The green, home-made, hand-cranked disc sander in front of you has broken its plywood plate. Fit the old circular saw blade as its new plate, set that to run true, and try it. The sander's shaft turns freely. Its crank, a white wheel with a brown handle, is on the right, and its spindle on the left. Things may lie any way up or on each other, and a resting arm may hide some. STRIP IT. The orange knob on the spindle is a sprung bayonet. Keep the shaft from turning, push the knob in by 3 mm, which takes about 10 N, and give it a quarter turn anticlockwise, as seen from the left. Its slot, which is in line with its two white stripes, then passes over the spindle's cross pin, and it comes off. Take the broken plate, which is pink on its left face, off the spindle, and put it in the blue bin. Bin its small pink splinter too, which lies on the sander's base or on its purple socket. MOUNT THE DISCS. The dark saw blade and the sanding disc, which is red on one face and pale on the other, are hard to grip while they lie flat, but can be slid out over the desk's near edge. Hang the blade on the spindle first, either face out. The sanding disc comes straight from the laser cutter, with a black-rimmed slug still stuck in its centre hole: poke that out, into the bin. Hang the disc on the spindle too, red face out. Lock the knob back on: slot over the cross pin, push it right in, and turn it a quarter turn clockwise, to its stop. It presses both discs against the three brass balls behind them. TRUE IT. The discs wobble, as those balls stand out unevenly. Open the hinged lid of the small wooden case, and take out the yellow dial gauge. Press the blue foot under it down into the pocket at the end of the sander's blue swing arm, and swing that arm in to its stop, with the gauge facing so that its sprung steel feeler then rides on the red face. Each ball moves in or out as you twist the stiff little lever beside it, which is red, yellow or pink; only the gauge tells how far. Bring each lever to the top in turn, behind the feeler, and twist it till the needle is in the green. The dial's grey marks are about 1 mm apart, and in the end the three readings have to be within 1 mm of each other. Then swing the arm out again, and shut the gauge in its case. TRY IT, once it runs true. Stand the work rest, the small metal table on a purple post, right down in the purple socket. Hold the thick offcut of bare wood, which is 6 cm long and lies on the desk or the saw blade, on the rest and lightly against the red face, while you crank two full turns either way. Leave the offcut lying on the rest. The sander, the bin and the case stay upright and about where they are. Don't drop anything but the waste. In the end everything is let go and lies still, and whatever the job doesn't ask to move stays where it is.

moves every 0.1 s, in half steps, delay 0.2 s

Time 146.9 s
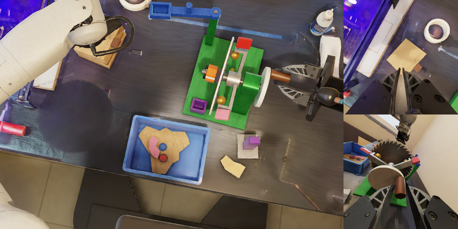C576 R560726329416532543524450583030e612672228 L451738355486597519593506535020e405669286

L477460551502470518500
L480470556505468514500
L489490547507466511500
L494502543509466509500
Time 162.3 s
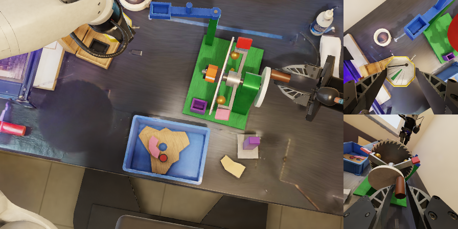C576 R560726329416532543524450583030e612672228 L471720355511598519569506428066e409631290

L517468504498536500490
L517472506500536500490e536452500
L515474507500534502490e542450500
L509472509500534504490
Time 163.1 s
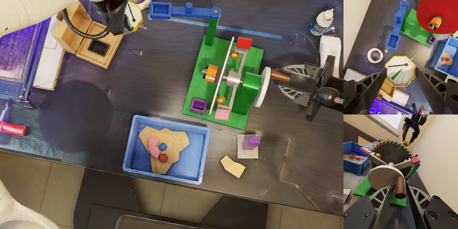C576 R560726329416532543524450583030e612672228 L477710356519598507520503402066e420618291

L515496512496534500490
L519500512498534500490
L520502514500534500490
L521502512498536500490
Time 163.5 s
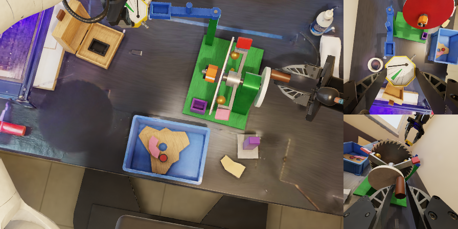C576 R560726329416532543524450583030e612672228 L481708358520598500493501400066e428619294

L526502515500536500490
L528504515500536500490e538532520
L528504513500536502490e540534520
L530508515500536500490
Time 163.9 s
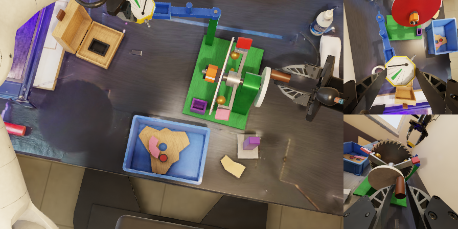C576 R560726329416532543524450583030e612672228 L484708360519598494466500406066e435622298

L531508513500536500490
L529508513502532502490
L529506511502528502490
L523502508502522500490
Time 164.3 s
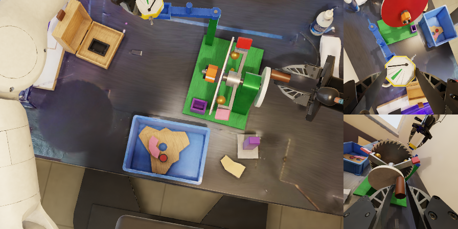C576 R560726329416532543524450583030e612672228 L489710363515598489443500418066e444629302

L517506506500514500490
L511508505500510500490
L512510503500510500490
L510508503500510500490
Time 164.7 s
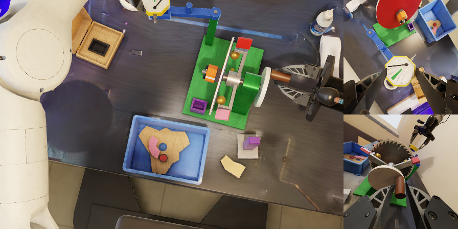C576 R560726329416532543524450583030e612672228 L492711365513598488431500427066e451633303

L510508503502508500490
L510508503502508500490e520504498
L508506503500508500490e522504498
L502502504
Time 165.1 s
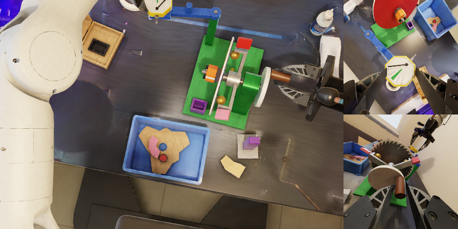C576 R560726329416532543524450583030e612672228 L494713365512598487427500432066e454636303

hold
hold
L504498502
L504498502
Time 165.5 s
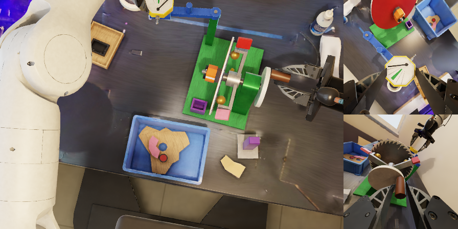C576 R560726329416532543524450583030e612672228 L494713366511599487425500434066e456636303

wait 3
L502504500
L502508500
L502510500
L502510500500498498490
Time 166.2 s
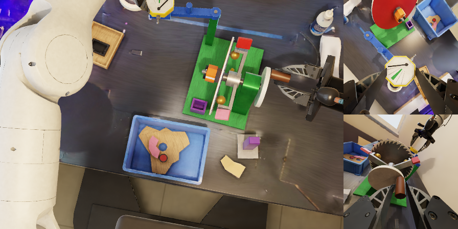C576 R560726329416532543524450583030e612672228 L495714366511599487425500434066e457637303

L502510500
L498512500
L498512500
L498512500
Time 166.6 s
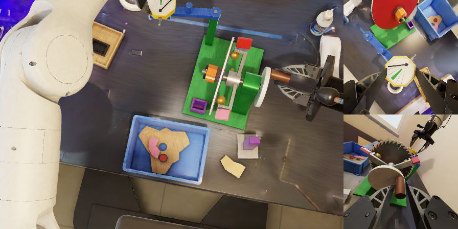C576 R560726329416532543524450583030e612672228 L495715366512598487426500433066e457637303

L498510500
L498512500
L500512500
L500512500e506496499
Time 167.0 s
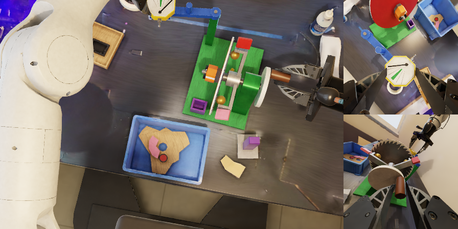C576 R560726329416532543524450583030e612672228 L495717366512598487426500433066e457638303

L500510500e508494497
L500508500
L500510500
L500510500
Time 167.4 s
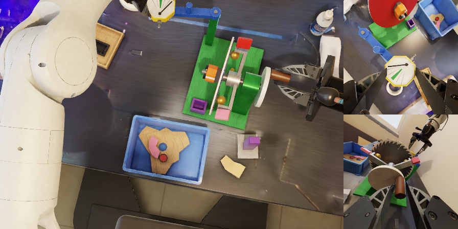C576 R560726329416532543524450583030e612672228 L495719366512598487426500433066e458638303

L500508498
L500508498
L502508496
L502508496
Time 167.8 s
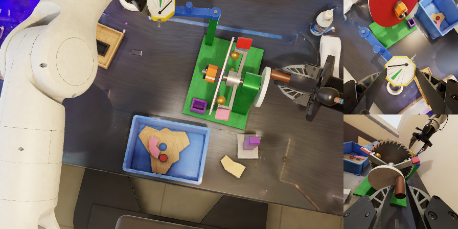C576 R560726329416532543524450583030e612672228 L495719366512598487426501433066e457638303

L500508496
L500508496
L502508496
R500500500500500500470 L501506488500492500490
R500500500500500500470 L500504480500484500490
R500500500500500500479 L500504466500474500490
R500500500500500500479 L504504457500468500490
R498498498500500500479 L507502455500466498490
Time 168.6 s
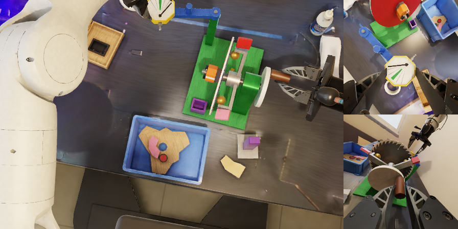C576 R560726329416532543524450583022e612672228 L495719363513599489432501427066e454633302

R497496494 L509502455498464498490
R495492490 L513504454500464498490
R495492486 L516504456500464498490
R495492486 L518504458500466498490
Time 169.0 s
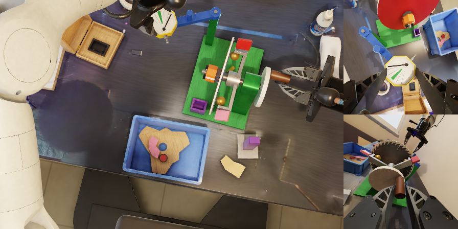C576 R559726328416533543524450583022e612671227 L496719355515599493454500411066e447622299

R494494484 L520504460500466500490e469488491
R494496484 L524504459500466500490e469496495
R494496484 L528504461500466498490
R495498488 L528504463500466498490
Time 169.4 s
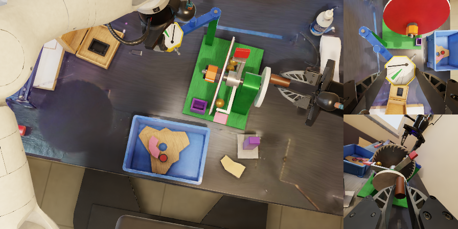C576 R559724325416533543524450583022e613670225 L500719347517599497481501402066e442617297

R495500490 L531504465500466500490
R497500494 L533504468500466500490
L535504470500466498490
L537504472500466498490
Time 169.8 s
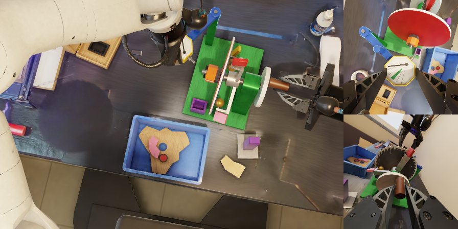C576 R558724323416533543524450583022e614669223 L505719340517599502509501400066e438617296

L536504476500470500490
L523504486500482500490e530480495
L521504490500486500490e539470488
L514504495502484504490
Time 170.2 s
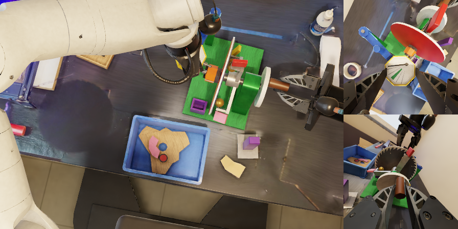C576 R558724323416533543524450583022e614669223 L512719336516598506531500405066e438619297

L515504492502486502490
L514504495502488500490
L510504495500490502490e533476487
L508504495500492502490e537474484
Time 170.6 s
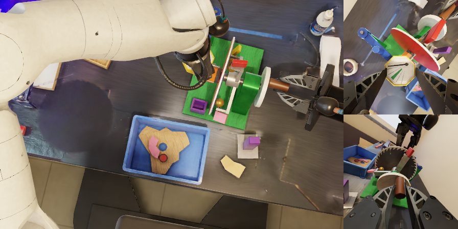C576 R558724323416533543524450583022e614669223 L516719334516598508543500410066e445614295

L504504498502494502490
L506504497502492502490
L506504497500492502490
L508504497
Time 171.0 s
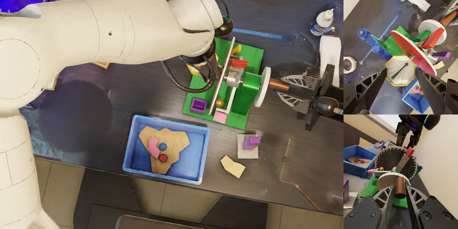C576 R558724323416533543524450583022e614669223 L518719333515598509549500413066e450611293

L508504497e519490492
L506504497e517490492
L506504497
L506504497
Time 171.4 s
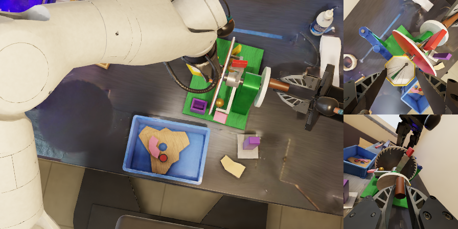C576 R558724323416533543524450583022e614669223 L518719333514599509552501414066e452610293

L506504497
L506504497
L506504497
L506504497
L506504497500500498516
L506504497500500498516
L506472495500500498513
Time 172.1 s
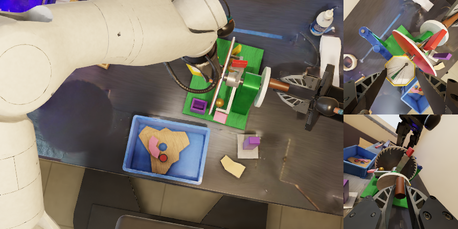C576 R558724323416533543524450583022e614669223 L518719333514599510552501414067e453609292

L502438496e497464472
L518434500501508494500e498468476
L528448501501516492500
L540468494497522488500
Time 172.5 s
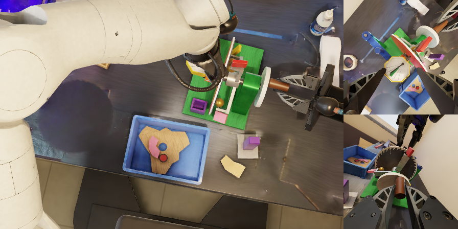C576 R558724323416533543524450583022e614669223 L520712332516598509551499414080e453606290

L548478495496526484500
L545490491495524486500e511510507
L539492492497520488500e516504500
L528494497499516492500
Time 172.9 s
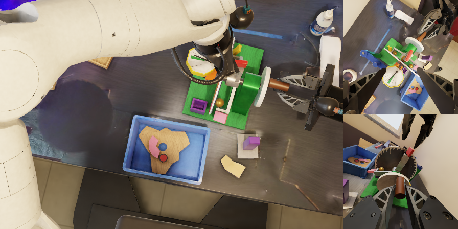C576 R558724323416532543524450583022e614669223 L529705331526597503535493407080e452606290

L514498499498508496500
L514498497498508496500
L516498496499510494500
L516498496499508494500e514496497
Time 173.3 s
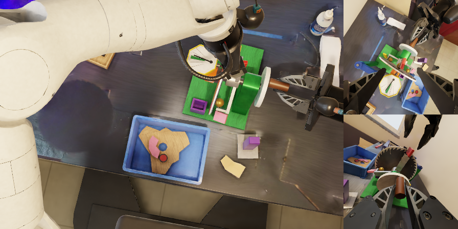C576 R558724323416532543524450583022e614669223 L534704330531595498525490404080e454607291

L512498497498506496500e516496494
L508496501500506500500
L508498501502506498500
L510500497500506498500
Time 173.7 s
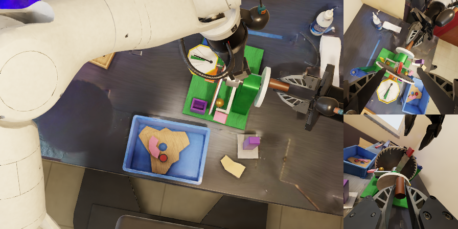C576 R558724323416532543524450583022e614669223 L537703329535594495519488403080e456607290

L510500495498506498500
L508498499
L502500500510524497500
L500502500520548496500
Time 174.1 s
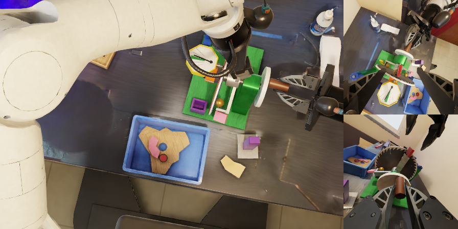C576 R558724323416532543524450583022e614669223 L539703329536593494515488402080e457608291

L498502496528570497500
L496502500534584497500
L496502498536588496500e487510509
L494502501536590494500e481516514
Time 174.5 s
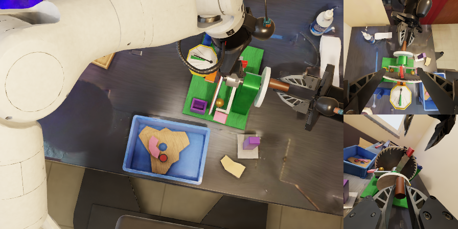C576 R558724323416532543524450583022e614669223 L540703329537593494473505404080e457608291

L500500496531590493500
L498502500534588495500
L500500502536588494500
L498502502536588494500e485516512
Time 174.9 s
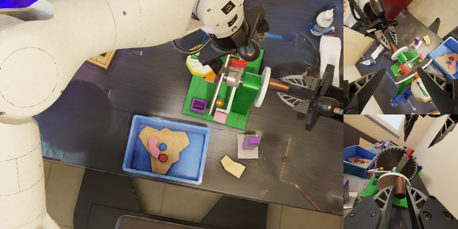C576 R558724323416532543524450583022e614669223 L539703328537593493419529448080e455609292

L498500502536588494500e478522516
L504500500533588493500
L502500498533588493500
L502500498533588493500e465546528
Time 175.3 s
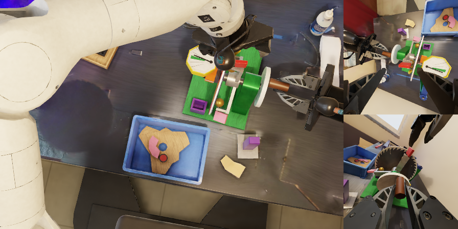C576 R558724323416532543524450583022e614669223 L539703329536593494409537520080e453612294

L502500498533588493500e457562533
L504502496533594491500
L502502496537604492500e472554523
L498504496543614491500e489518507
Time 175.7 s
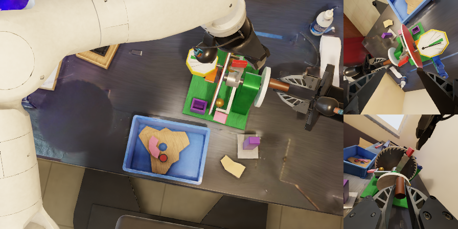C576 R558724323416532543524450583022e614669223 L539702329536593495440528575080e448618298

L490504497544612495500e502492496
L483506492542610500500
L475508491529578507500
L475508491513542509500
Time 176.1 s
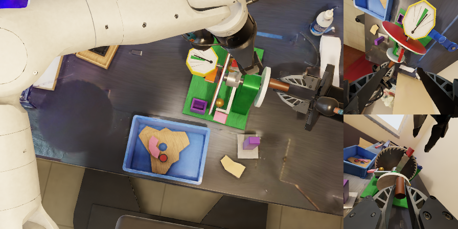C576 R558724323416532543524450583022e614669223 L542702330542591495486511598080e446622299

L492502499504508504500e498502500
hold
hold
hold
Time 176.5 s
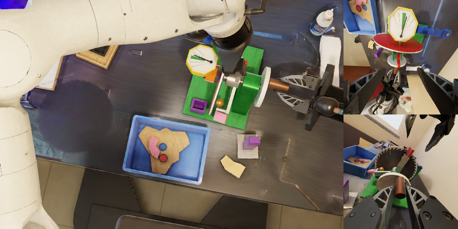C576 R558724323416532543524450583022e614669223 L539703329537593494512502599080e447620298

hold
R500500500500500500514 L498506498500500500460
R500500500500500500509 L498510496500500500460
R500500500500500500506 L496514496500498500460
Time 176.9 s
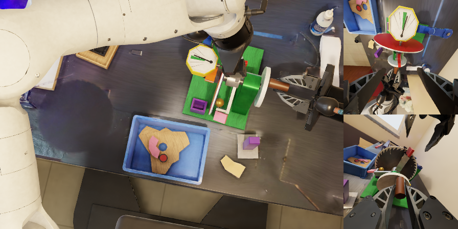C576 R558724323416532543524450583022e614669223 L539703329537593494512502599073e447620298

L496514496500498500472
L497514494500498500485
L498512496500498500495e504494498
L498514496e506492497
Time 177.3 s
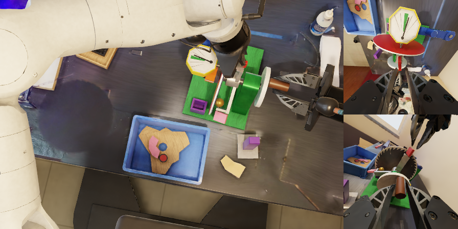C576 R558724323416532543524450583030e614669223 L538705328537593495511501599023e446621299

L498512500
L500512498
L500512498
L500514498
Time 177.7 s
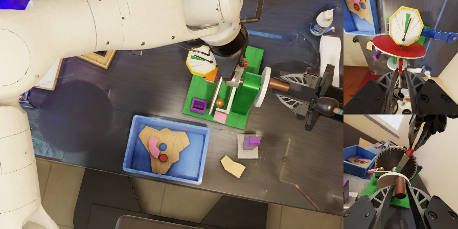C576 R558724323416532543524450583030e614669223 L538708328537593496510501600020e447621299

L500512498
L500510498
L500506498
L500504498
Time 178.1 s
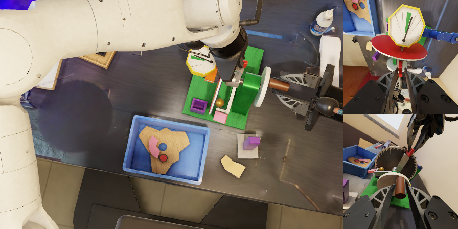C576 R558724323416532543524450583030e614669223 L538710328537593495510501600020e447621299

hold
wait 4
L500500500500500500479
L500500500500500500479
L500500500500500500493
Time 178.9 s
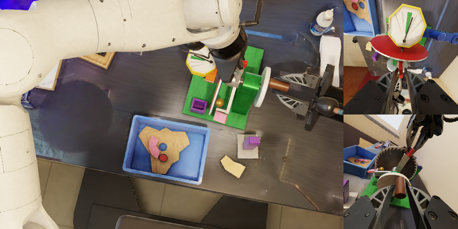C576 R558724323416532543524450583030e614669223 L538710328537593495510501599014e447622299

L500500498500500500492
L500500498500500500492
L500500500498492500492
L500500502498482500492
L500500502500478500492
L500500500500478498492
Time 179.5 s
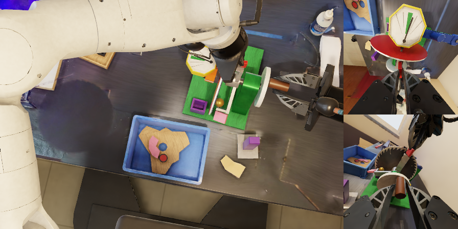C576 R558724323416532543524450583030e614669223 L538710328537593497505501600008e447622299

L500500500500488498492e500490496
Le506488495
hold
hold
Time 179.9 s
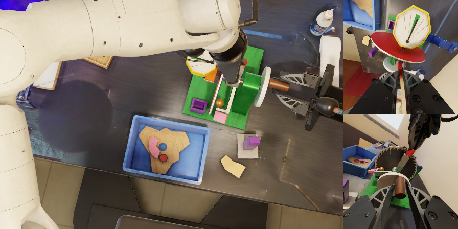C576 R558724323416532543524450583030e614669223 L538710329538592501493501600008e445622299

hold
R500500500500500500470 L500480498500502502514
R500500500500500500470 L500462498500502502514
R500500500500500500479 L502460502502512498511
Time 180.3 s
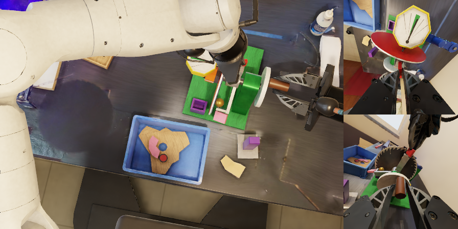C576 R558724323416532543524450583026e614669223 L538710328537593501494501600009e445621299

R498500502500500500479 L500470502502524498500
R498500502500500500479 L496486504502530500500e517480490
L498492504502536500500e523486494
R495500492 L494496503502536502500
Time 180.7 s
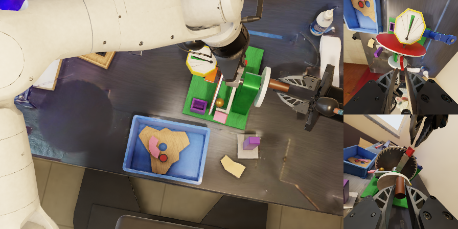C576 R558724323416532543524450583022e614668223 L538704327538593496507502600021e446618297

R494500484 L496498502502534500500
R491504475 L496498502500536500500
R489508471 L496500500500536500500
R489514469 L498500500502536500500
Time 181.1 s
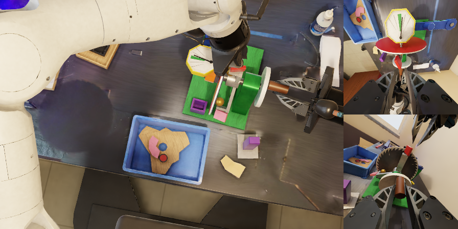C576 R557724321416533544524450583022e614668221 L537703326535593486535501594021e451616297

R489518471 L498500498500536500500
R491524475 L498500500500536500500
R492528479 L496500500502536500500
R494532484 L498500500502536500500
